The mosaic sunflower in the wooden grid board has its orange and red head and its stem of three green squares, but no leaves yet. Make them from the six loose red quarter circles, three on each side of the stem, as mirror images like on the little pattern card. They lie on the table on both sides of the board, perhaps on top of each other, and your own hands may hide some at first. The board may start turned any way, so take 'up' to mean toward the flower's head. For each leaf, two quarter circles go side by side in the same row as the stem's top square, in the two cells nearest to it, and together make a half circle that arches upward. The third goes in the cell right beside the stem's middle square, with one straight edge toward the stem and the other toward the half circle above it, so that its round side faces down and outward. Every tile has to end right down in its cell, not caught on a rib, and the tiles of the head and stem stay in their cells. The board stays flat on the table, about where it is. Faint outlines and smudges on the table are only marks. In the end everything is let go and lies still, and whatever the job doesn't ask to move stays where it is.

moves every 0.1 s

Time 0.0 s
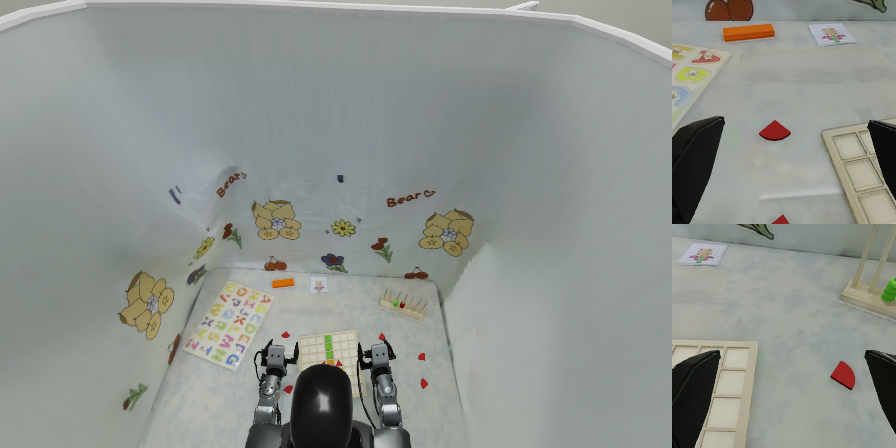C549 R534750337488535593599499513082e541738249 L460753337511533594599500488082e454741249

R506502497497502500460 L501502496497506501460
R511504493493503499460 L502504492493513501460
R520507488490505499471 L502507485490518502471
R526509485489505499490 L501508481489519502490
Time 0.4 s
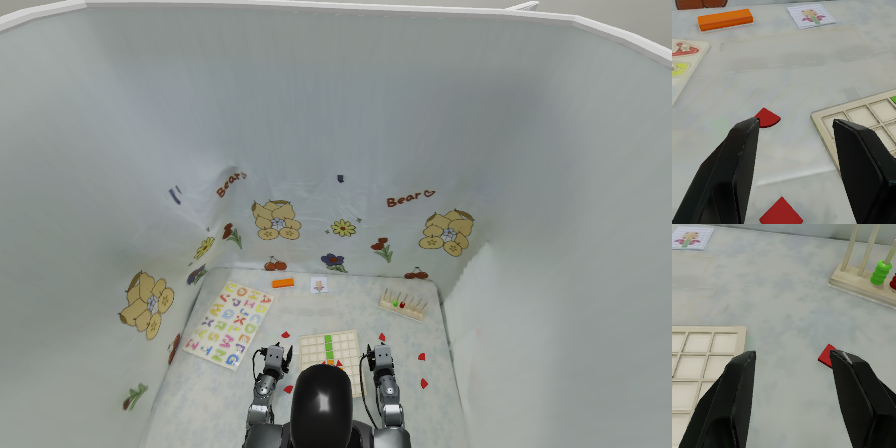C549 R539752334492542590600499509040e542738249 L461754334525541588596500473040e448740249

R529510483489506500500 L502509478490519503500
R530511482488506500500 L502509478490519503500
R530511482489506500500 L502509479490519504500
R531512482489506500500 L501508480490519505500
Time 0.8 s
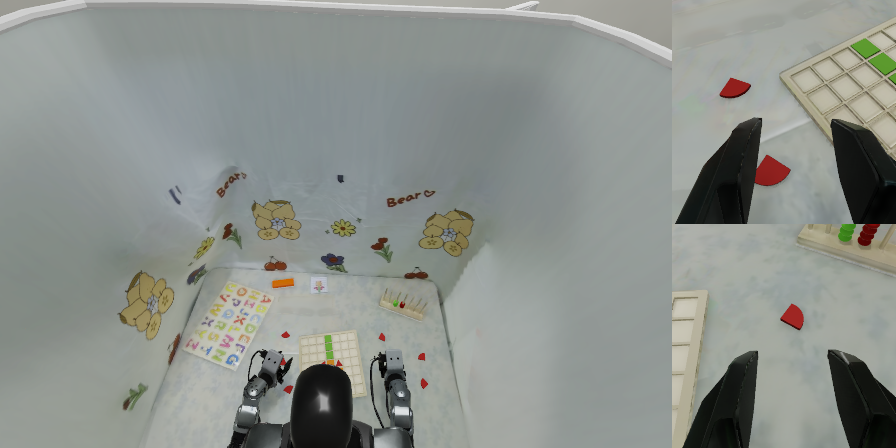C549 R549755328498554584600499503039e545737248 L462757327543552574586500450039e439736248

R531512482489506500500 L500510479490519506500
R531511482488506501500 L499511478491519506500
R532511481488506501500 L500510479492519506500
R532512481488506501500 L500509479492519507500
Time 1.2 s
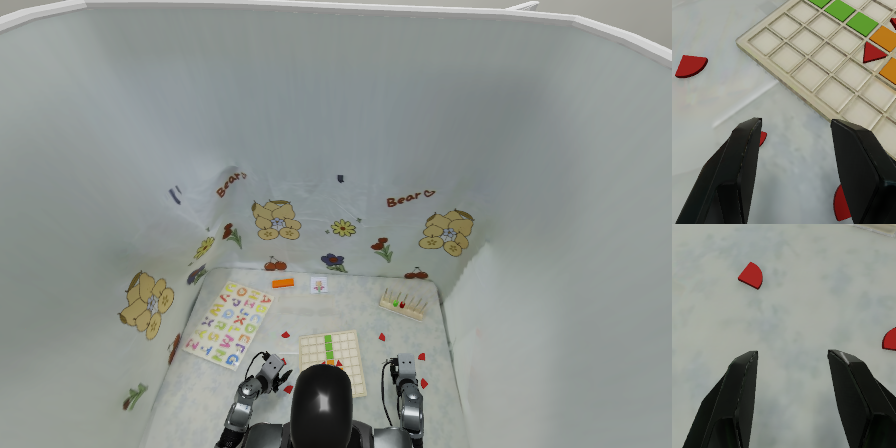C549 R558759322503564576600499497039e549736247 L464761319555562555572499430039e431730249

R532512481488507501500 L500510479492519508500
R532513480488507501500 L500510479493519509500
R532512480488507502500 L499511479494519510500
R531511482489507502500 L499510480494518510500
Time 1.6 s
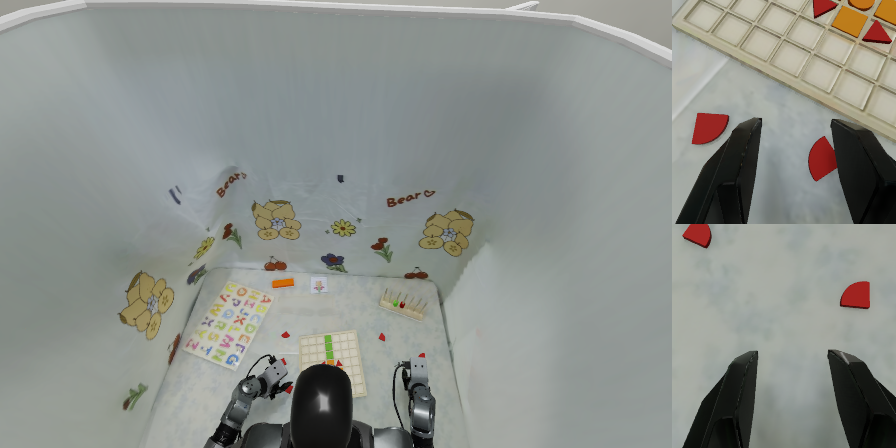C549 R568763316507574567600499491039e554734247 L465764311560571536552498415039e426725251

R523509486492506502500 L497507487496512507500
R519506489493505502500 L497506490497510507500
R518505490494504501500 L497505491498510507500
R519504490493505501500 L496505491498511508500
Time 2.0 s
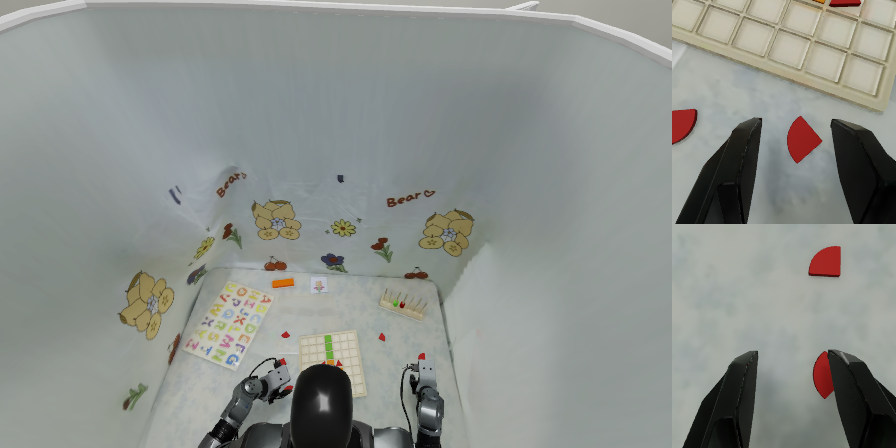C549 R574765312508580560599499487039e557732248 L466766306559577524540498408039e424723253

R514503492495504501500 L497503494499508505500
R513503493495504501500 L496503496499508505500
R512503494496504501500 L496503497499508506500
R512503494496504501500 L494503497499508507500
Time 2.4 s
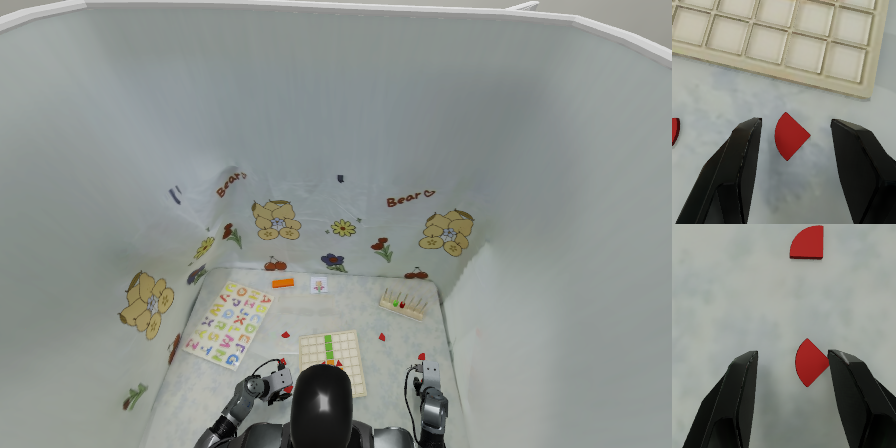C549 R577766310509583555599500485039e559731249 L466767304559579517531498405039e422721255

R510501495497504501500 L495502498499505505500
R507503497498503500500 L495504500500502503500
R505505499e504496498 L495506502
R505506499e504496496 L494507502
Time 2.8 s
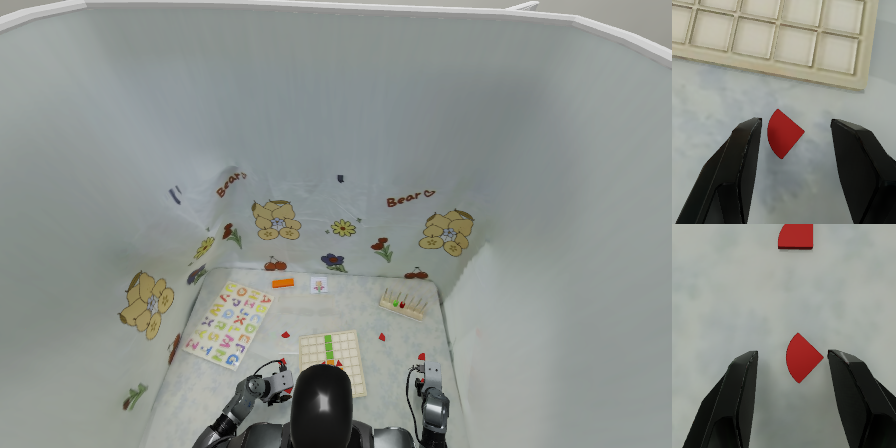C549 R578768309510584553598500483039e560731249 L466768303557581513525498403039e422721256

R502504499 L494505502
R503501499 L495502503
R504500499 L495501503
R505500498 L495501503
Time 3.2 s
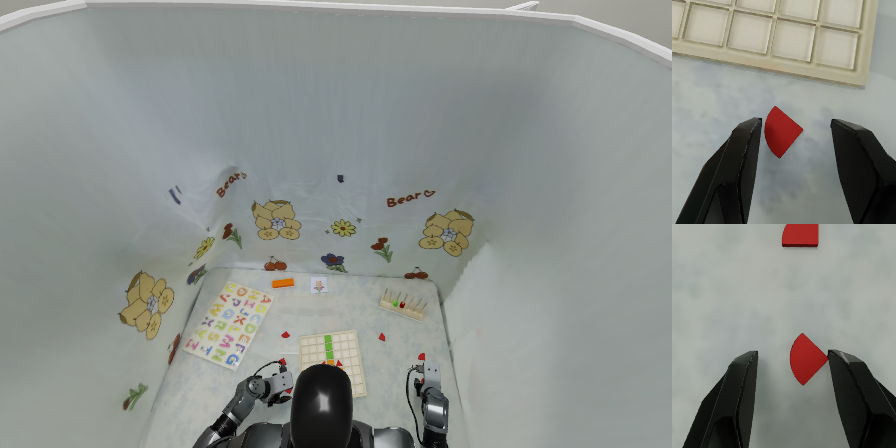C549 R578769310509584553599500483039e560730248 L466769303557581513525497403039e422721256

R505499498 L495500504
R505499498 L495500503
R504499499 L496500503
R503500499 L497500503
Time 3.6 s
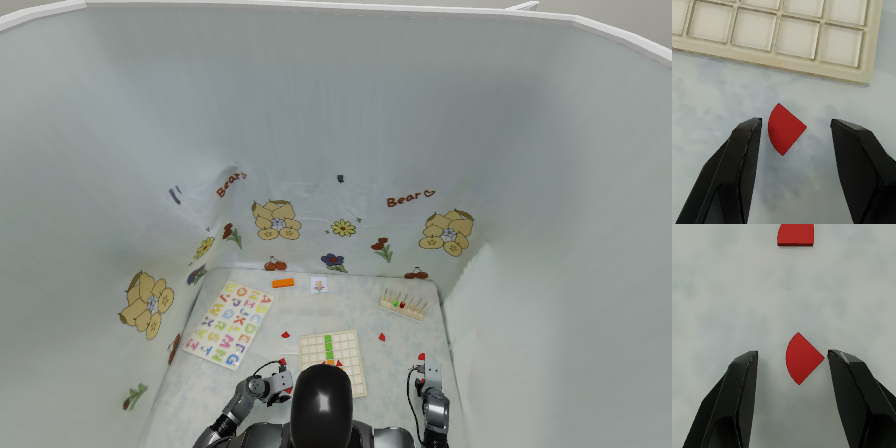C549 R578769309510584553598500482039e560730248 L465769303557581513526498403039e422721256

R502500499 L498500502
hold
hold
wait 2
L498506501
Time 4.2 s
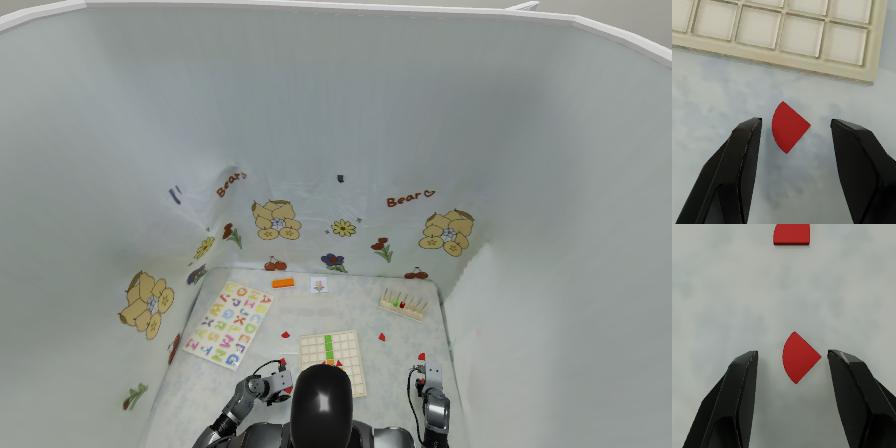C549 R579769309510584553598500482039e560730248 L465769304556582514526498404039e422721256

L497512503500499501500
L498513502
L501511499
L501507498
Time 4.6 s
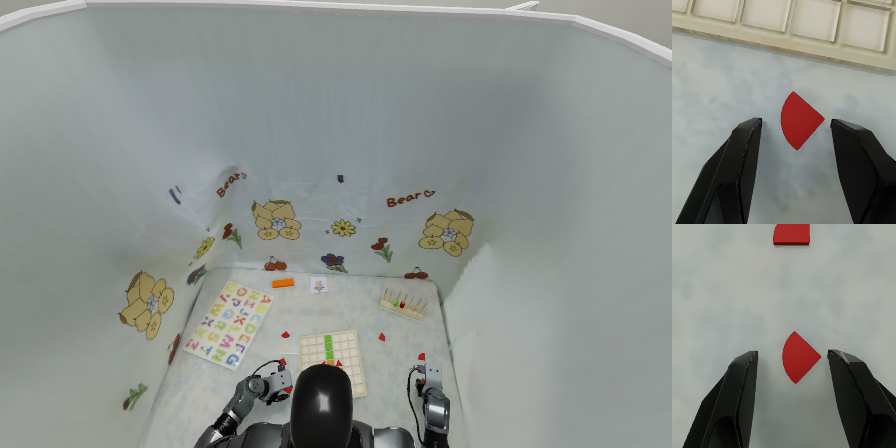C549 R579769309510584553598500482039e560730248 L464773305555582515527499404039e423722256

L502504498
L502502499499500499479
L502502499499500499480
L502502499499500499490
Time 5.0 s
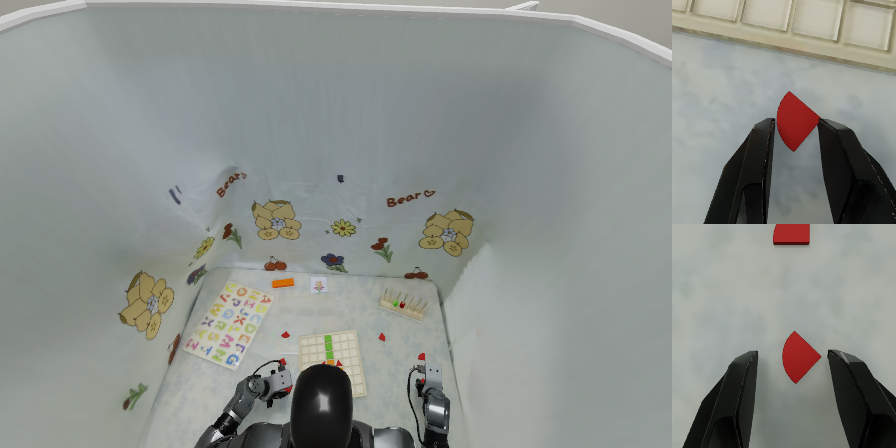C549 R579769309510584553598500482039e560730248 L464773305555582515527499404024e423722256

L502502497499500499495
L501498497499500499495
L501495498499500500495
L508486509498494499505
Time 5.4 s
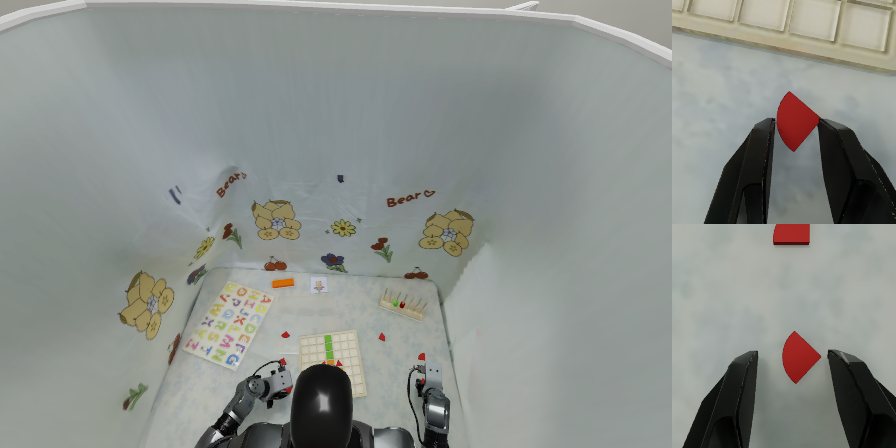C549 R579769309510584553598500482039e560730248 L464773305555582515528499404024e423723257

L515479520498488499500
L522482527498485499500
L524491526496486499500
L524497526495487500500
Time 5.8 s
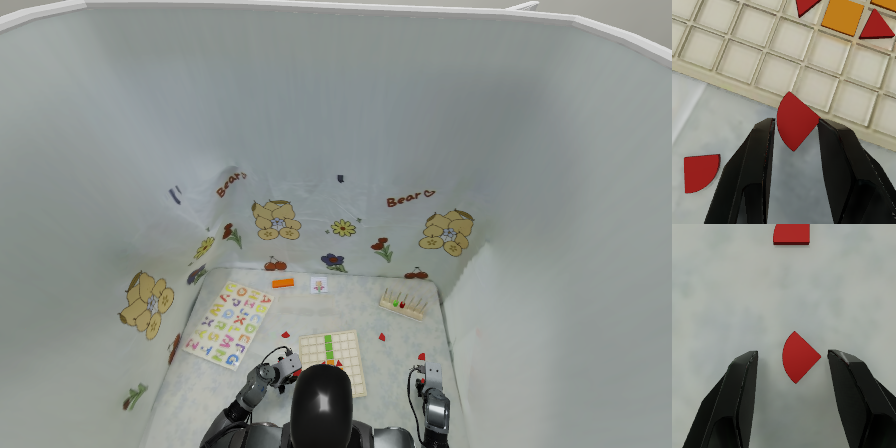C549 R579769309510584553598500482039e560730248 L473766316554581524543498410024e428728267

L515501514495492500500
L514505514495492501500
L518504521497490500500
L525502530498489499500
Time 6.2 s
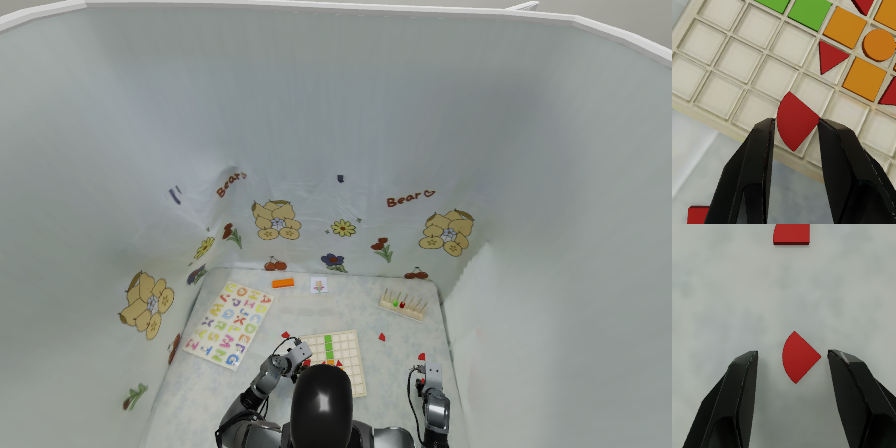C549 R579769309510584553598500482039e560730248 L480766324552581527553494415024e435733277

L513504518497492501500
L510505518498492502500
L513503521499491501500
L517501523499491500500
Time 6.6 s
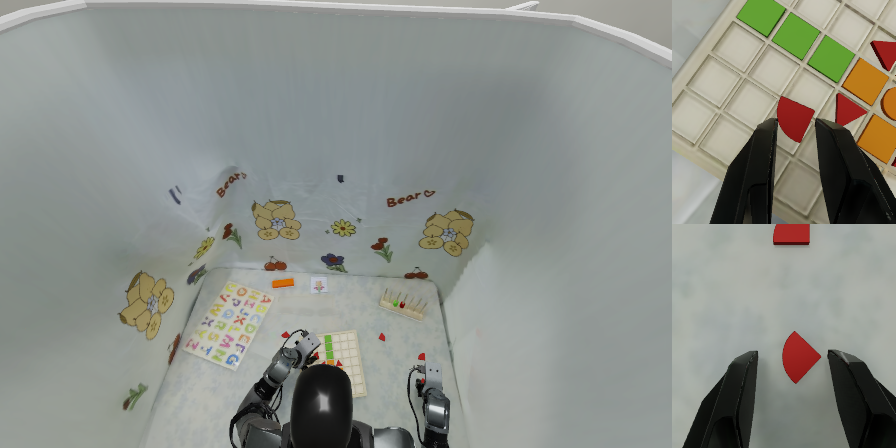C549 R579769309510584553598500482039e560730248 L486767330550582529560492421020e443735283

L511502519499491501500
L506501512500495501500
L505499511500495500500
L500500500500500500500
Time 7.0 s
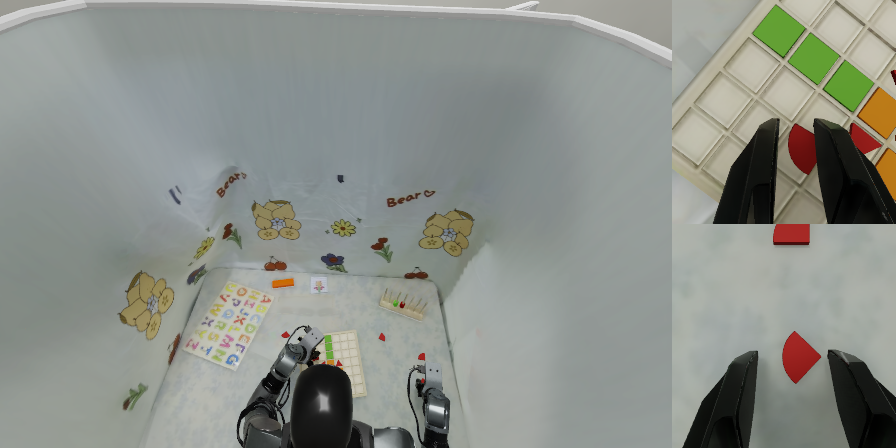C549 R579769309510584553598500482039e560730248 L488769334546583532567491427019e448736286

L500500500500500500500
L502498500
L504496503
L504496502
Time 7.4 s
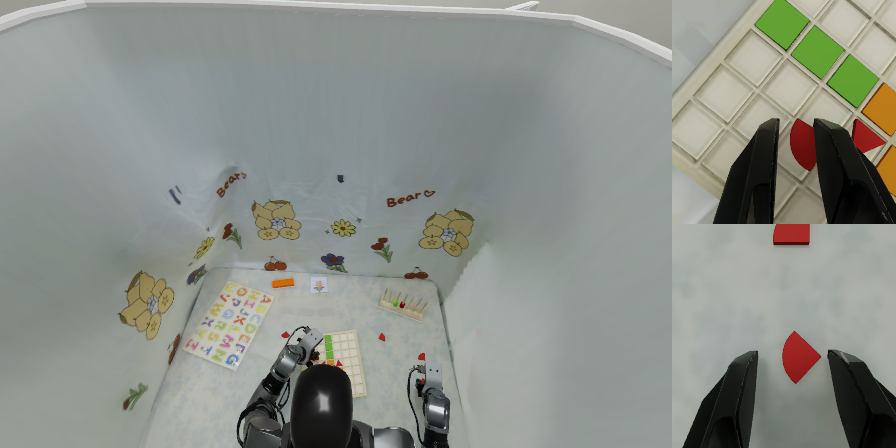C549 R579769309510584553598500482039e560730248 L487769333545584531568491427019e448736285

L504496500503496498514
L504496498505491497512
L502494497507487497506
L500492499508487497500
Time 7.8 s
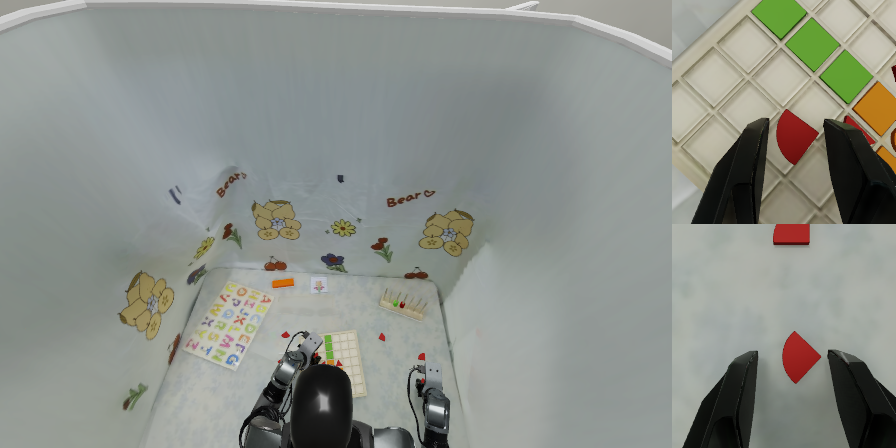C549 R579769309510584553598500482039e560730248 L488770331544581538575490435030e451740280

L500492501507490498500
L500493502507491498500
L501494501507491499500
L502497501505494499500
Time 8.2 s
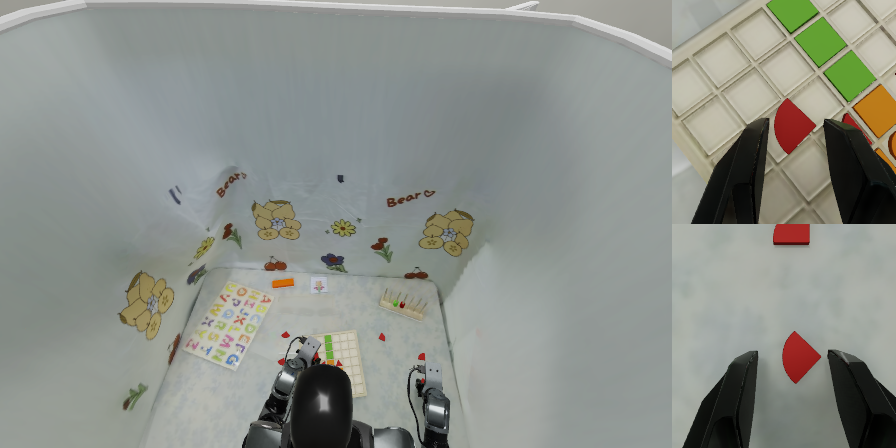C549 R579769309510584553598500482039e560730248 L487770330540579547582492443030e455742274

L503499503504498499500
L503499504503500499500
L504499502
L504497502
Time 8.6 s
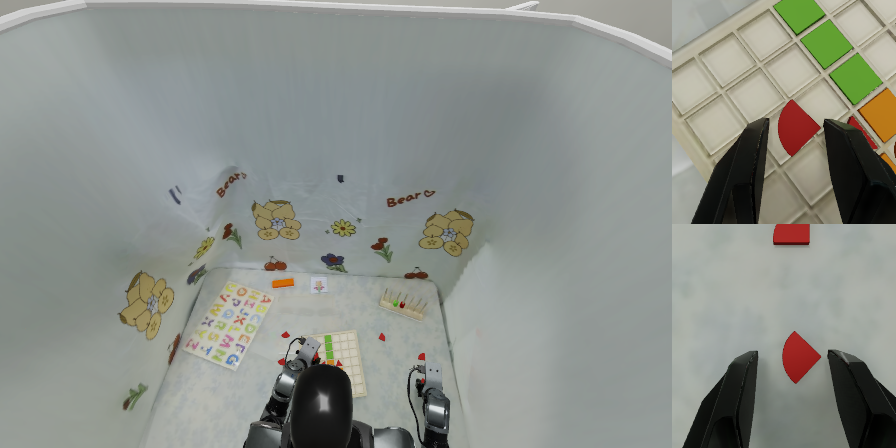C549 R579769309510584553598500482039e560730248 L487770330539577550584493446030e455743272

L504497502
L504497502
L504497501
L504497501
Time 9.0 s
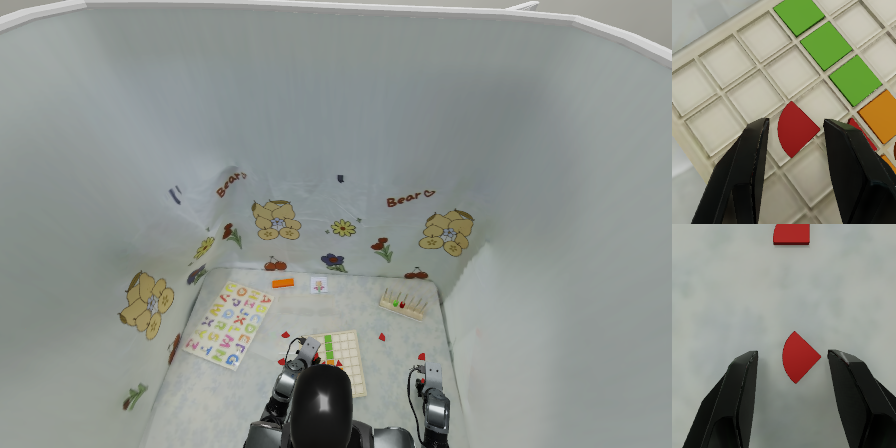C549 R579769309510584553598500482039e560730248 L487770330539577550584493446030e456743272

L503498501
L503498501
hold
hold
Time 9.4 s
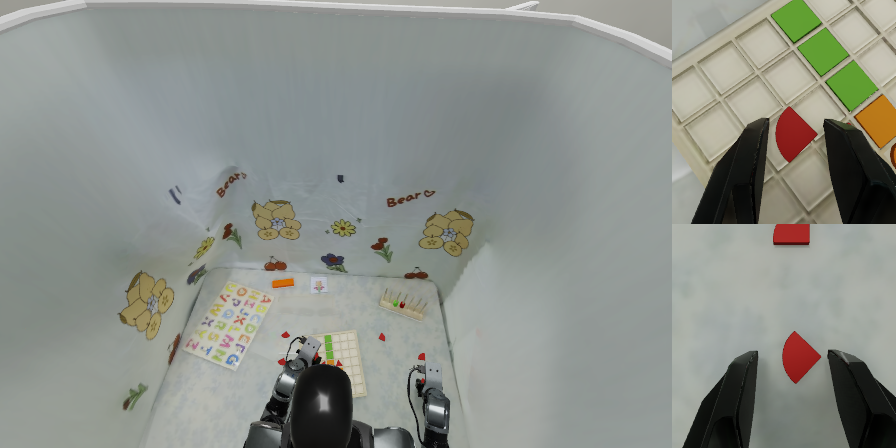C549 R579769309510584553598500482039e560730248 L487770331539577551583493445030e456743272

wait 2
L498501498499500501500
L497501496
L497503496
L498505498
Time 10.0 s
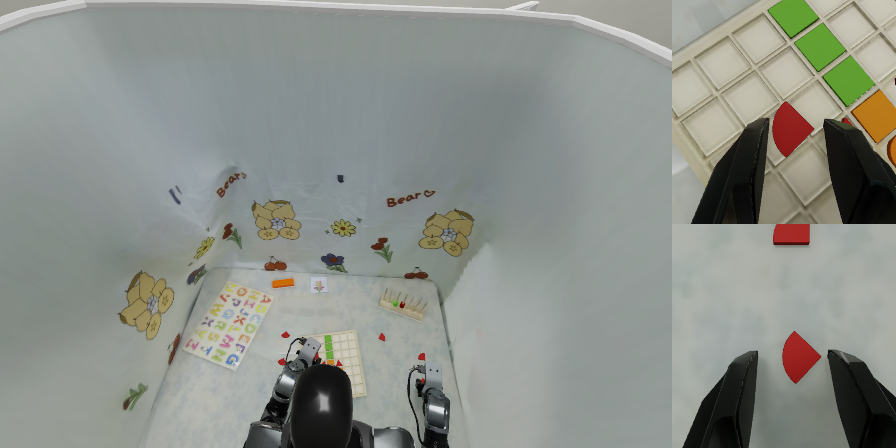C549 R579769309510584553598500482039e560730248 L487770330540577550583493445030e456743272

L499505499
L498504500
L498503499
L498502499
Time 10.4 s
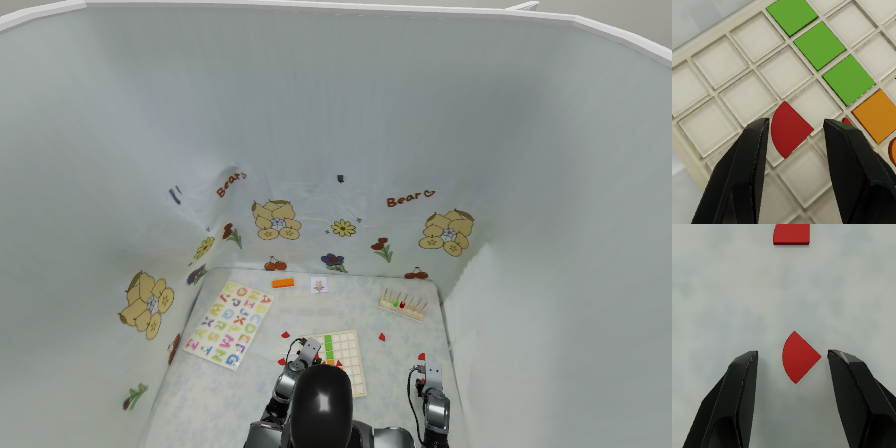C549 R579769309510584553598500482039e560730248 L488770330540577550583493445030e456743271

L498502499
L497502499
L498502499
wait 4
L498501500
L497502500
L498503500
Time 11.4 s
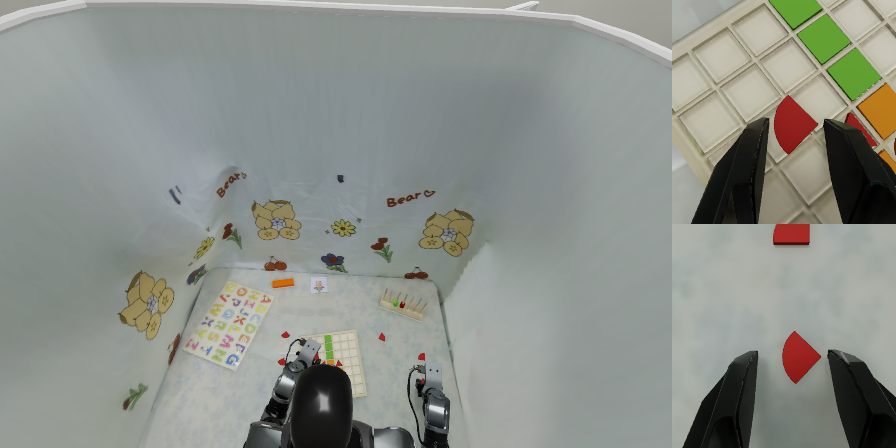C549 R579769309510584553598500482039e560730248 L487771330539577550583494445030e455743271

L499503501
L499502501
L499502501
L499502500499500500488
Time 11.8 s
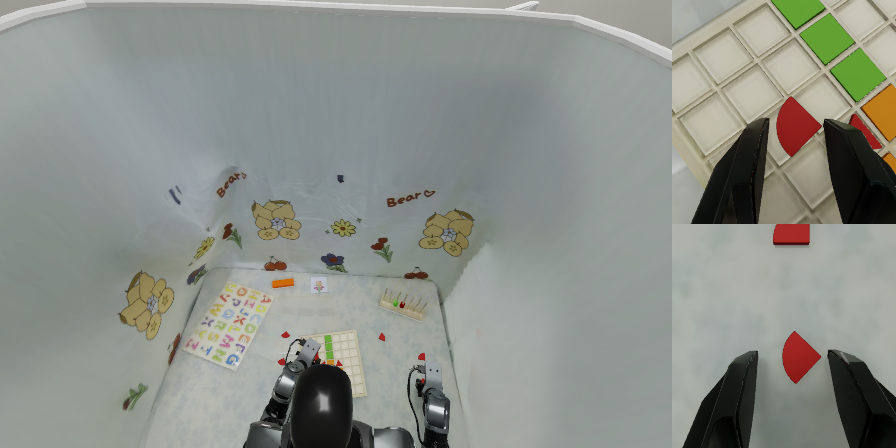C549 R579769309510584553598500482039e560730248 L487772330539577551583494445028e455743271

L499502499499500500488
L498502499499500500493
L498502499499500500495
L498497499499500500495
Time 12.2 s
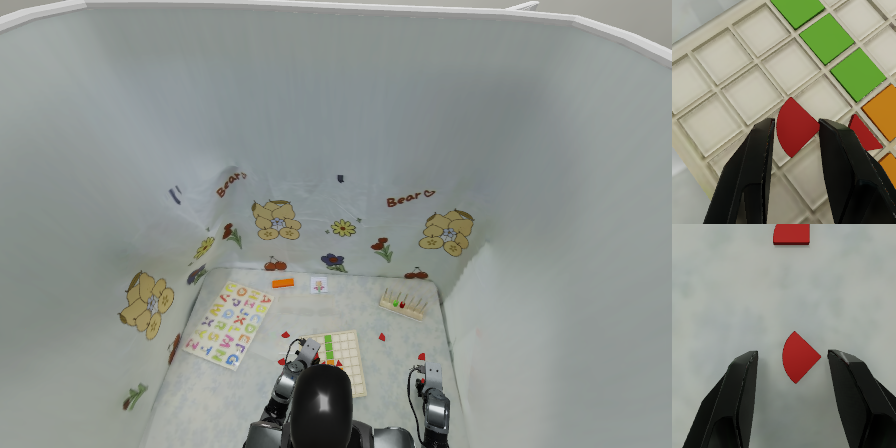C549 R579769309510584553598500482039e560730248 L487772330540577550583493445024e455743271

L498492499499499501495
L503490507499503500505
L508490515500506499500
L510493517500507498500
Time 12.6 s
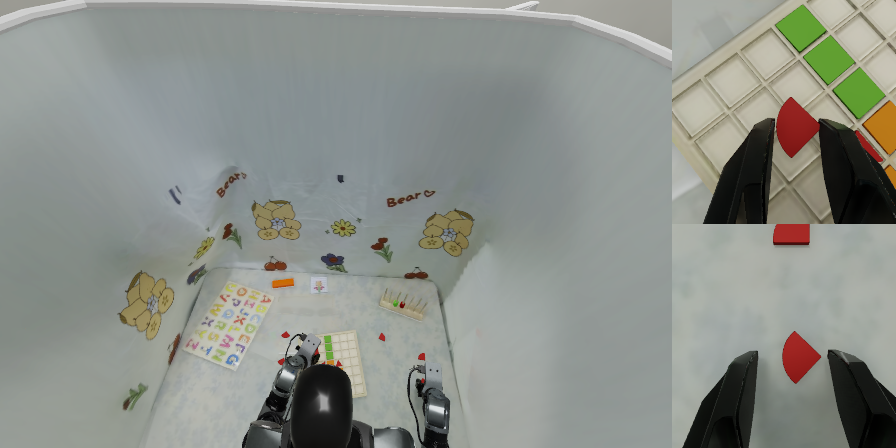C549 R579769309510584553598500482039e560730248 L487769333540578549582494443024e455742275

L507497510499505498500
L507497508499505498500
L507497508500505499500
L507497509501505499500
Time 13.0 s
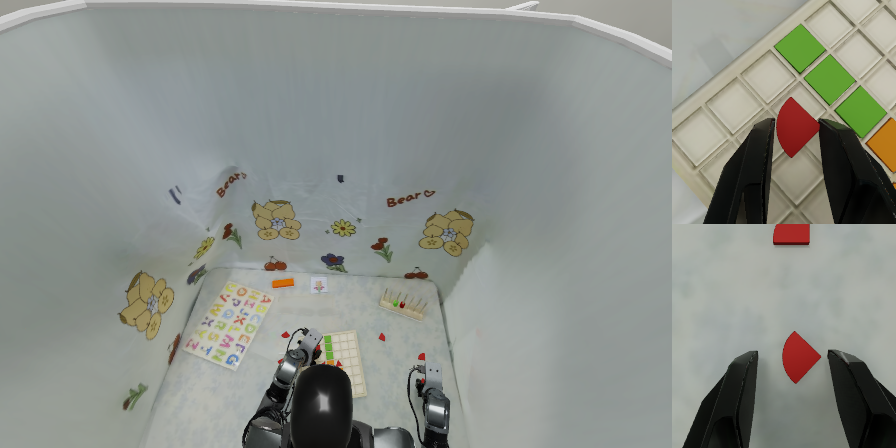C549 R579769309510584553598500482039e560730248 L489769336543578545578492438024e454740280

L507497508501504499500
L506496508501504499500
L505499506501503499500
L504503503
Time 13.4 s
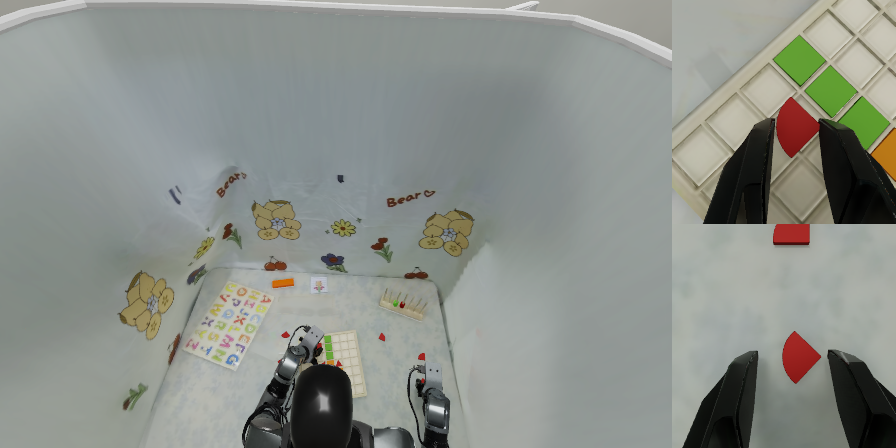C549 R579769309510584553598500482039e560730248 L490769338545578544576492436024e454739282

L504502502
L503500502
L503497502
L503497502
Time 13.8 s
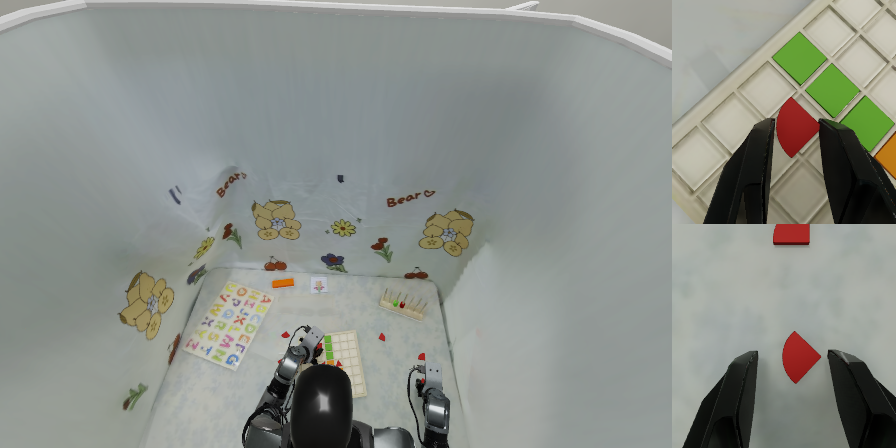C549 R579769309510584553598500482039e560730248 L490770338545578543576492436024e454739282

L503497502
L503497502
L502497502
L502498501
L502498500
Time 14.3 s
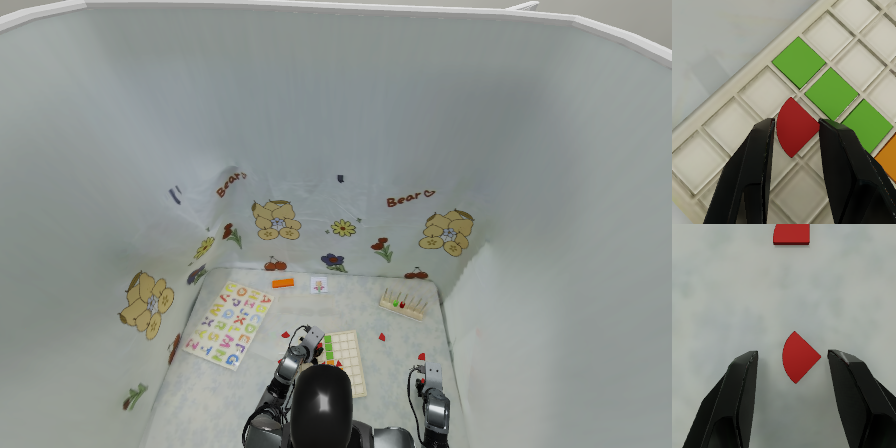C549 R579769309510584553598500482039e560730248 L490770338545578544576492435024e454739282

L501499500
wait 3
R502506498500499500500 L501502499
R505513496500497500500 L502504499500499500500
R504514497 L501505499
R502511499 L499505499
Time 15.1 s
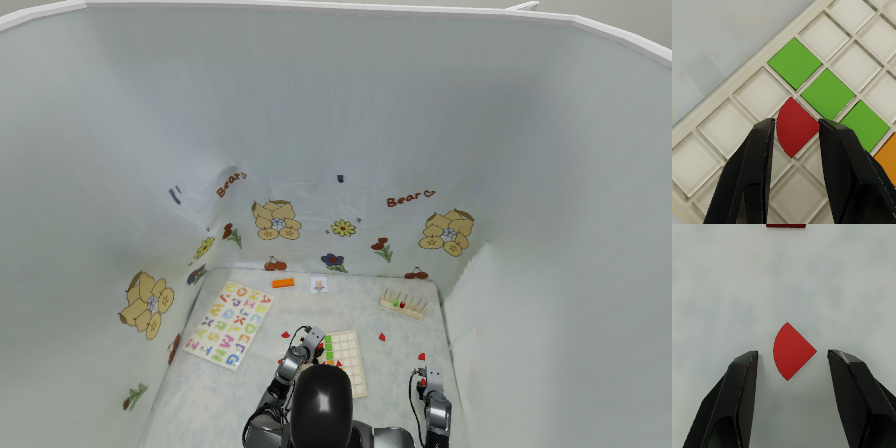C549 R580772308509584553599500484039e561729246 L491770338546577544576492435024e454739282

R500506501 L499504499499499500514
R500504500 L499503499499499500508
R500503499500500500480 L500503499
R500503498499500500480 L500502498
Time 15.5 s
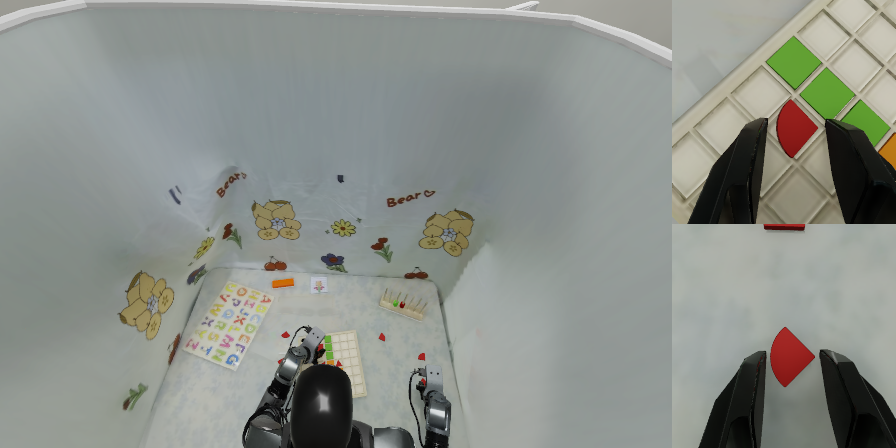C549 R581773308509584554599500484027e560729246 L491771338546577544576492435032e454740281

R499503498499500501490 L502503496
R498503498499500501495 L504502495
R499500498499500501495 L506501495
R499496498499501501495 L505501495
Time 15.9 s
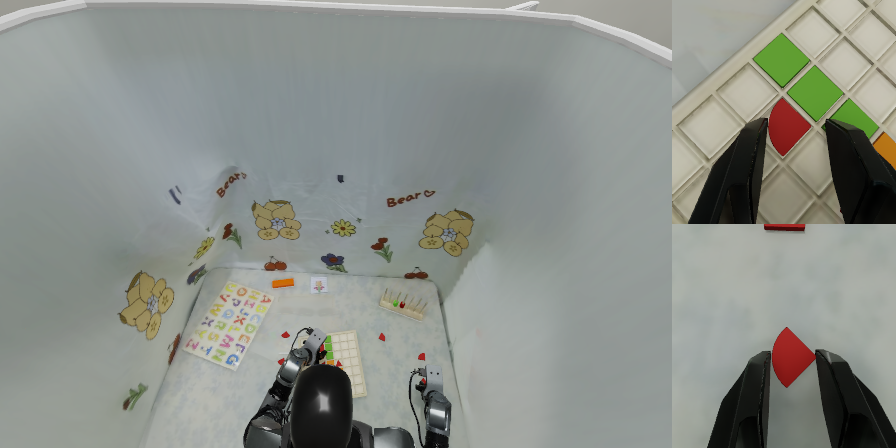C549 R581773309509584554599500484024e560729246 L492771337546577544576491436032e455740281

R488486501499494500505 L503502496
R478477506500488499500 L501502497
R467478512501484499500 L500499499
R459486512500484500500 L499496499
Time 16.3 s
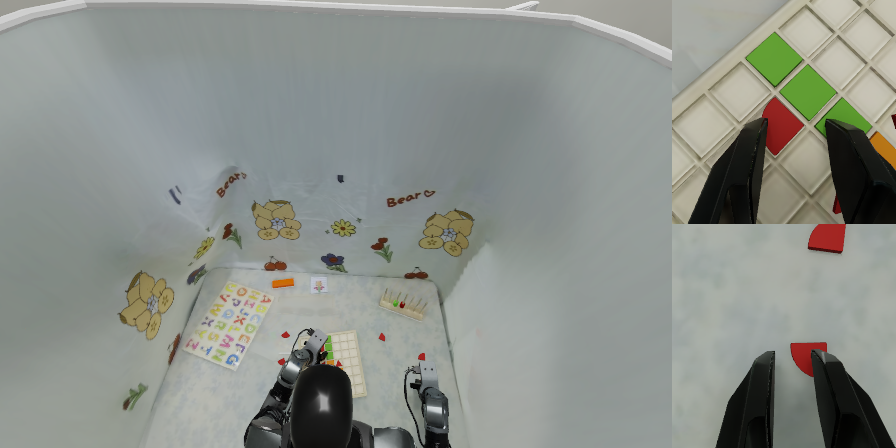C549 R573767310503585553600499497019e562728247 L493771336546577544576491436032e456740280

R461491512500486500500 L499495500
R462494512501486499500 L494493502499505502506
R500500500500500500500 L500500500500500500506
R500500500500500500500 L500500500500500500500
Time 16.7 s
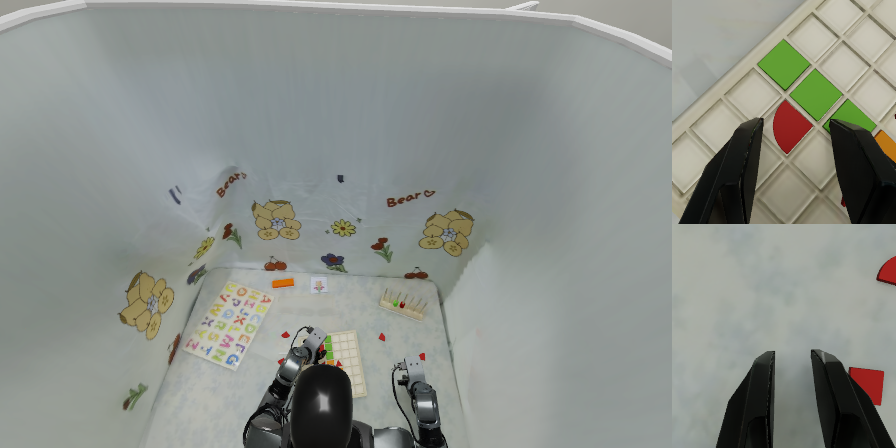C549 R565766312497585553600499507019e562729250 L493769336546578543575492434037e455739282

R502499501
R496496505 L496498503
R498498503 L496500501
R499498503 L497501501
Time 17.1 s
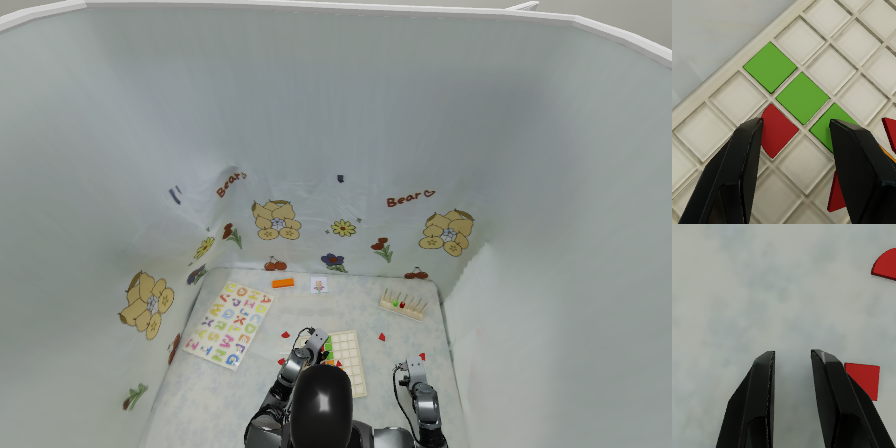C549 R565766312498585552600499507019e562729250 L494769336547577543575491434037e456740281

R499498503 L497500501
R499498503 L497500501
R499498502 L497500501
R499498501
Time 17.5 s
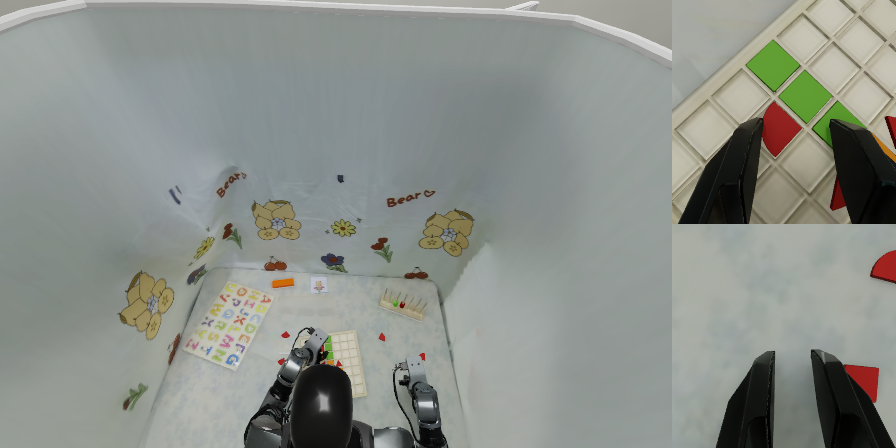C549 R565766313498585553600498507019e562729250 L493769336546577543575491434037e456740281

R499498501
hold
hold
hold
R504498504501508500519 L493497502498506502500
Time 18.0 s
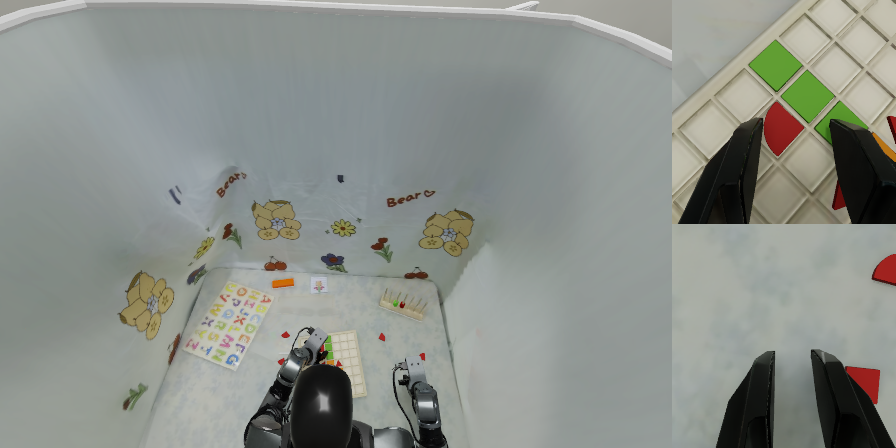C549 R565766313497585553600499507019e562729250 L493769336546577543575492435037e455740282

R507497507501515500519 L486493505497512505500
R513498511501521500510 L477495507495516507500
R519500511500523499500 L474499505493518506500
R522502511500524499500 L469502507494519506500
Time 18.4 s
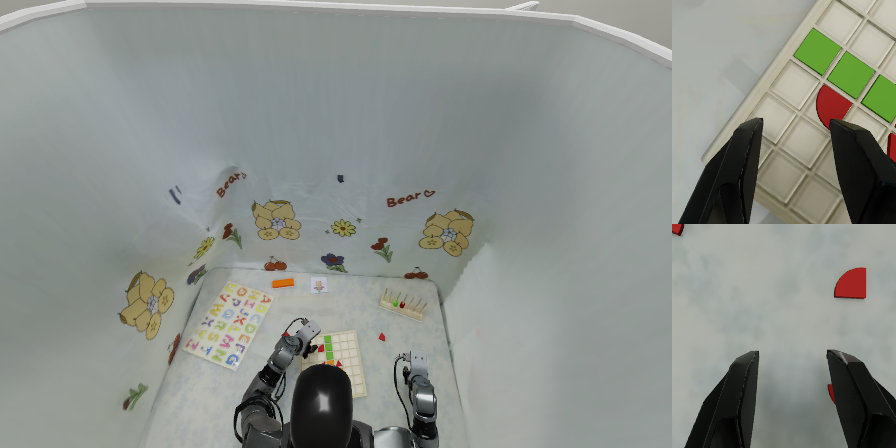C549 R570764318512582556598497483038e557733258 L483766341545583532562496422037e445731290

R516503511500523501500 L469503509495519506500
R514503513501523502500 L469504510496519507500
R514503514500523502500 L468504510496518507500
R516504514500523501500 L465504511497518508500
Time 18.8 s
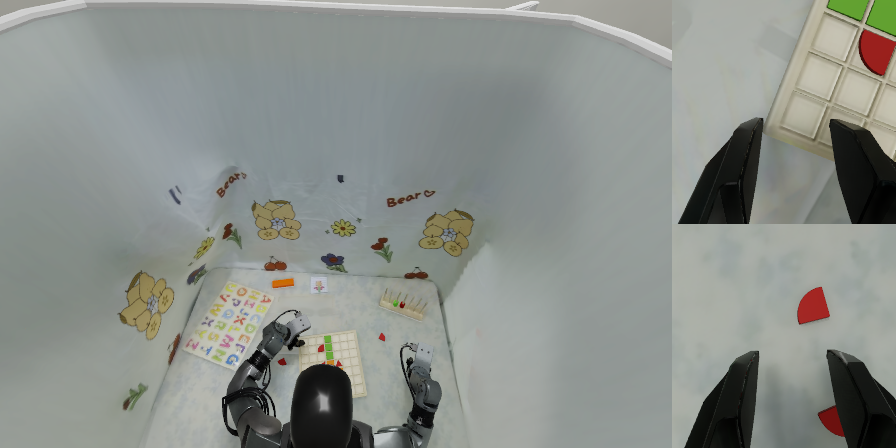C549 R575764324527581552590499455038e553735266 L472767345544588517542496410037e438722295

R514504512500521501500 L464503511498516508500
R511504507500515500500 L473503508499511506500
R511504506500514498500 L477502507499510506500
R509503507500513498500 L479501507500510506500
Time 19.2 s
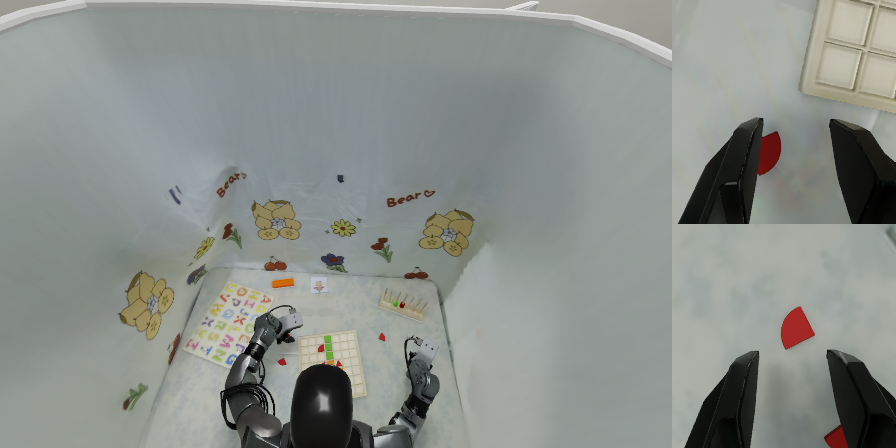C549 R579765327536581546579500438038e549736272 L463767348540591509528498404037e438717298

R507503509500512499500e497498509 L479500508500509506500
R506502507500509499500e502498505 L484501505500507504500
R501503508501507501500 L487501505500506503500
R498503508501507501500 L491500504500507503500
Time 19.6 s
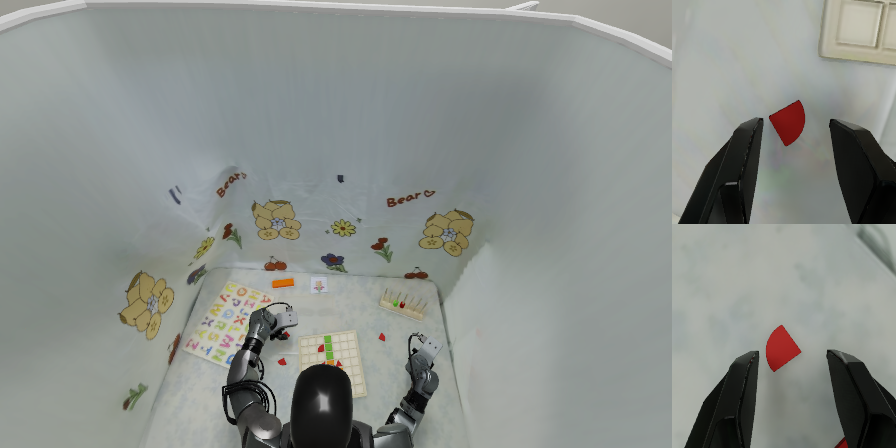C549 R583766328544580540569499428038e548735274 L458767350535593505518499402037e439715301

R498502508501507500500 L491500504500507503500
R499501506500505499500 L493500503500505503500
R500503503500503499500 L496503502500503501500
R498506503 L499506501
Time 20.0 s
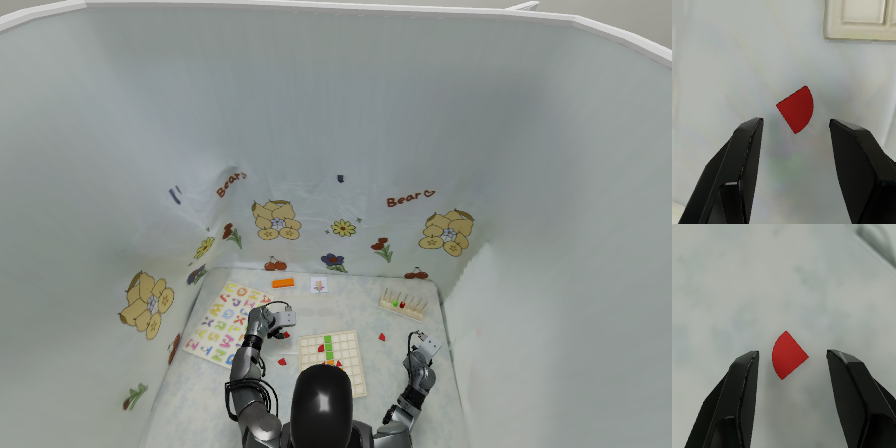C549 R583767329546580538564500423038e547735276 L456768350533594503512499401037e441714302

R497506504 L500506501
R497505503 L500503502
R496502503 L500501502
R496501502
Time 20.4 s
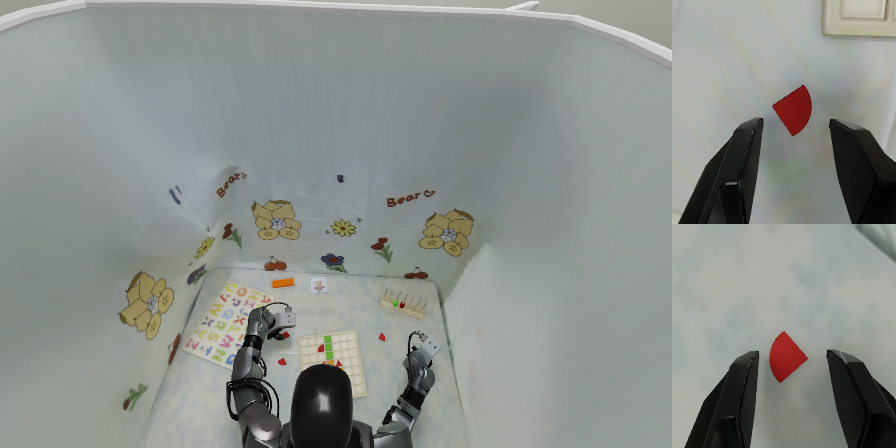C549 R584768329546580538563500422038e547735275 L456769350533594502512498401037e442714303

R496500503 L501499502
R496500503 L500499502
R497500502
R498500502
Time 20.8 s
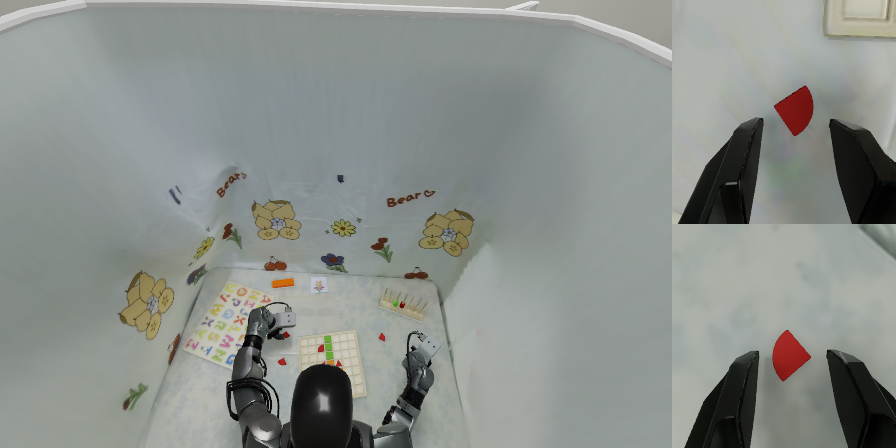C549 R583768330546580538564499423038e547735275 L456769350533594503512498401037e442714303

R499500502
hold
hold
hold
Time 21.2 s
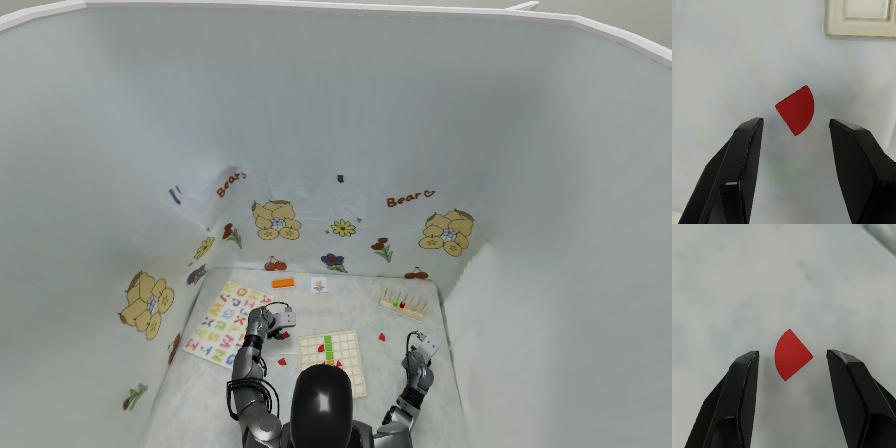C549 R583769330546580538564499423038e547735275 L456769350533594503512499401037e442714303

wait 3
R500504500
R500507500
R501509499
R501510497
